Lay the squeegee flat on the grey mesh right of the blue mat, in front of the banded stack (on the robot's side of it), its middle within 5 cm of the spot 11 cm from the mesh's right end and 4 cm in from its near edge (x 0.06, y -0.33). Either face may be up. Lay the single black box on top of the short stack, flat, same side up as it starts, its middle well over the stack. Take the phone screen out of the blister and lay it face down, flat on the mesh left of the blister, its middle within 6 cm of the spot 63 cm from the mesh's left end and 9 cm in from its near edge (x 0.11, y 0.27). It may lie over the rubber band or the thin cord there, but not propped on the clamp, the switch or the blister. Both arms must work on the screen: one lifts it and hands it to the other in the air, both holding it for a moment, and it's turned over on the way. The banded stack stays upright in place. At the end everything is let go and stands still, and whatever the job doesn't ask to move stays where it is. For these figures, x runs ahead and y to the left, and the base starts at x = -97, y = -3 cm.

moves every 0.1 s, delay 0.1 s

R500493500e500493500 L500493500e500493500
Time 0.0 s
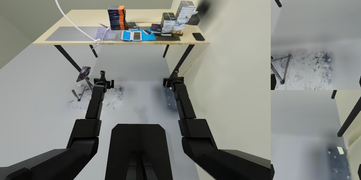C561 R573630350509552585599485498099e579606232 L436633348489556582598517501099e431606231

R500485500e501486500 L499486500e500486500
R500478500e501479500 L499479500e500479500
R500472500e500473500 L499473500e500473500
R500468500e500469500 L500469500e500469500
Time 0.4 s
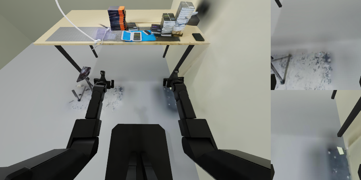C561 R573630350509552585599485498099e579607232 L436633348489556582598517501099e431606231

R500464500e500465500 L500465500e500465500
R500461501e500461500 L500461501e500461500
R500456502e500457500 L501456502e501457500
R500455502e500453500 L502456502e502454500
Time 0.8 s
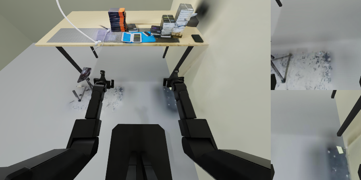C561 R573628349509554584599486498099e580607232 L436632347489558581599517501099e431606231

R501454502e499449500 L501455502e502450500
R500454503e498446500 L499456502e502446500
R499454503e497442500 L498455502e502442500
R499453503e496438500 L498455502e504438499
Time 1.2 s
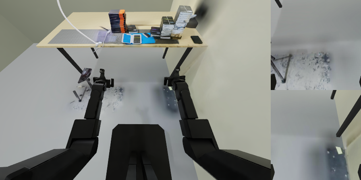C561 R573625349510554584599485498099e581606232 L437628347489558581599517501099e431606231

R499453503e494435499 L499455502e505435499
R500460503e493438498 L499462503e507438499
R500467503e492442498 L499468503e508442499
R500466502e492438498 L498467502e508438499
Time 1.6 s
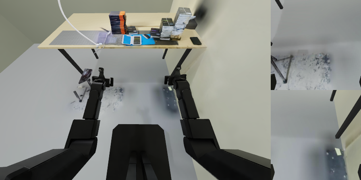C561 R573622349509553584599485498099e581606232 L437625347490557582599517501099e430606231

R501469502e492441498 L498470502e508441499
R500465502e492437498 L498466502e508437499
R501469502e492440498 L498469502e508440499
R500464502e492436498 L498465502e508436499
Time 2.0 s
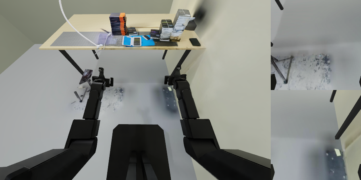C561 R573622349509553584599485498099e581606232 L437626347490557581599517501099e430606231

R500467502e492439498 L498468502e508439499
R500470503e492442498 L498471502e508442499
R500466502e492438498 L498467502e508438499
R500470502e492441498 L498470501e508441499
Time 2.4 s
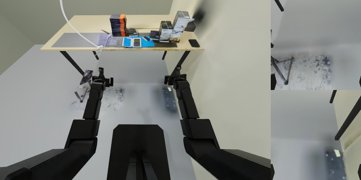C561 R573622349509553584599485498099e581606232 L437625347490557581599517501099e430606231

R500466502e492437498 L498466502e508437499
R500469502e492440498 L498469502e508440499
R500465502e492436498 L499465502e508436499
R500468502e492439498 L498468502e508439499
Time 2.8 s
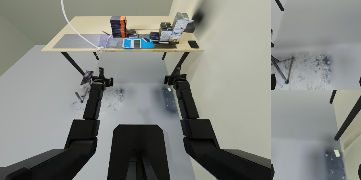C561 R573622349509553584599485498099e581606232 L437626347489558581599517501099e430606231

R500470503e492442498 L499470503e508442499
R500467502e492438498 L498467502e508438499
R501470502e492441498 L498470502e508441499
R500467502e492438498 L498468502e508438499
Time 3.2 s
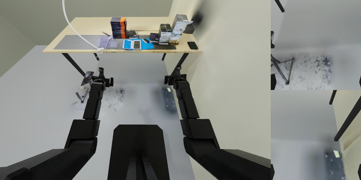C561 R573622349509553584599485498099e581606232 L437625347490557581599517501099e430606231

R501470502e492441498 L498471502e508441499
R500473502e492444498 L498474502e508444499
R501476502e492447498 L498477502e508447499
R501480501e492450498 L498480501e508450499
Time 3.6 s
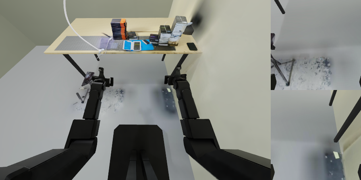C561 R573622350509552585599485498099e581606232 L437625348490556582599517501099e430606231

R501482500e492453498 L498483500e508453499
R500482500e493456498 L498484500e508456499
R500482500e493459498 L498483500e507459499
R499483500e493462498 L498483500e506461499
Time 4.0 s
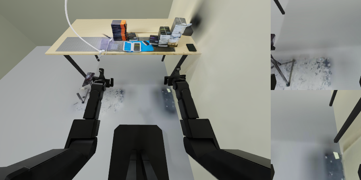C561 R573624350509552585599485499099e581606232 L436628348490556582599517501099e430606231

R500483500e494464498 L501483500e506464499
R500484499e495467498 L501483500e506467499
R501483499e496470498 L502483500e506470499
R500483499e497472499 L502483500e505473499
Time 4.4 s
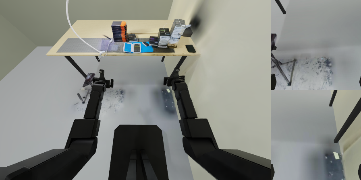C561 R573627350509552585599485499099e580606232 L436631348489556582598517501099e430606231

R499483500e498475499 L501483500e503475499
R500484499e499478499 L500483500e502478500
R500484499e499481499 L500483500e501481500
R500486500e499484499 L501485500e501484499
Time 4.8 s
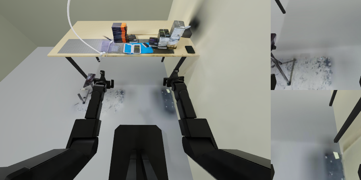C561 R573628350509553585599485499099e580607232 L436633348489557582599517501099e431606231

R500489500e499487499 L501488500e501487500
R499492500e499490499 L501491501e501490500
R499495500 L501494501
R499497500 L501496501
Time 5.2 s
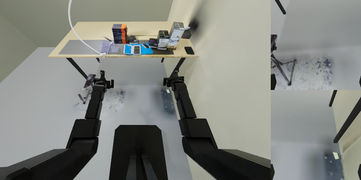C561 R573628350509553585599485498099e580607232 L436633348489557582599517501099e431607231

R499498500 L501498500
R499498500 L501498500
R499498500 L501498501
R499498500 L501497501
L501498500
L501498500
L501498500
L501498500
hold
R494485490498500502500 L512482490499500498500
R489470481496500503500 L524465480497500496500
R484454478498500505500 L534448475500501494500
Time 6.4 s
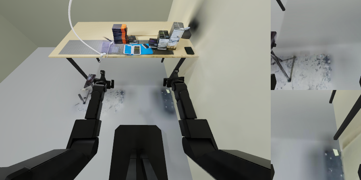C561 R572626346509558581599486499099e579607231 L439629344490561578599515501099e433607230

R483449480500500506500 L535445475501501494500
R484449480500499506500 L533447474501501495500
R485452478499499505500 L534448474500501495500
R486452478499500505500 L533449473500501495500
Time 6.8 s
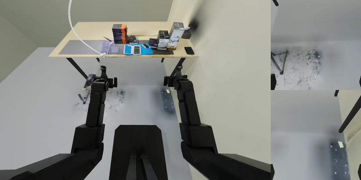C561 R566611337505563577600492500099e577608227 L451611334494566575600508501099e440609226

R484452479499500506500 L533447474501501494500
R483452479499499506500 L531448473500501495500
R484450480500499505500 L532447474501501495500
R489463490502499503500 L520463486503501496500
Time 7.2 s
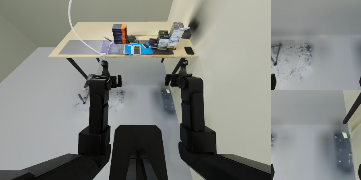C561 R561598326502570571600498499099e574608227 L463596322498570571600502500099e448610226

R494476502505499502500 L509477499505501497500e499498508
R497490503 L499491502e491498506
R498493502 L500493502
R498493502 L498494502
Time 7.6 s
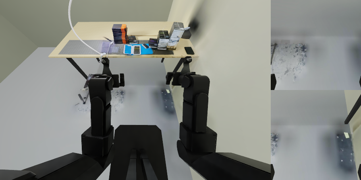C561 R560594326501569573600499499099e573608229 L466591321501568573600498500099e451610227

R498493502 L498494502
R498493503 L498495501
R498495502 L499495501
R499497501 L500497500
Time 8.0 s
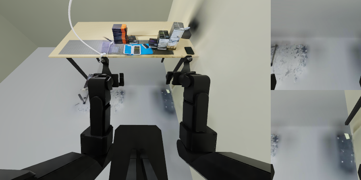C561 R560592326501568574600500500099e573608229 L466590322501567574600499500099e450610228

L500498500
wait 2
B505500501
B510500501
B515500500
B519501500
